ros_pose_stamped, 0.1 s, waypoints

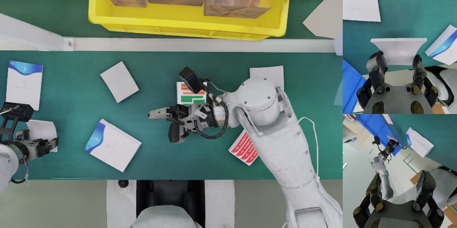R 329 27 168, -24 91 -35, -56 -42 -71, 99. L 269 367 64, 6 -9 -99, -8 -99 9, 74. Camera 452 1 876, -13 0 -99, 0 -100 0
right_pose: {position: {x: 0.3287, y: 0.0272, z: 0.1684}, orientation: {x: -0.801, y: 0.181, z: 0.266, w: 0.505}}
right_gripper: {position: 0.0994}
left_pose: {position: {x: 0.2687, y: 0.3666, z: 0.0638}, orientation: {x: 0.998, y: -0.039, z: 0.032, w: 0.045}}
left_gripper: {position: 0.0742}

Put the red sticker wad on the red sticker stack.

right_pose: {position: {x: 0.3152, y: 0.0268, z: 0.1683}, orientation: {x: -0.794, y: 0.195, z: 0.267, w: 0.510}}
right_gripper: {position: 0.0973}
left_pose: {position: {x: 0.2684, y: 0.3172, z: 0.0794}, orientation: {x: 0.979, y: -0.141, z: 0.130, w: 0.065}}
left_gripper: {position: 0.0494}
